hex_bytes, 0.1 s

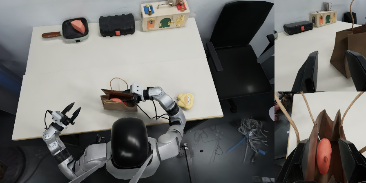R -73 798 298, -95 32 4, 6 5 100, 38. L -311 805 247, 59 0 81, 81 -1 -59, 36. Camera 976, -1 93 38, 100 1 0

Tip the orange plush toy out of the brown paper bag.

7BC8177447ED82D80C8728008008008008008008E2
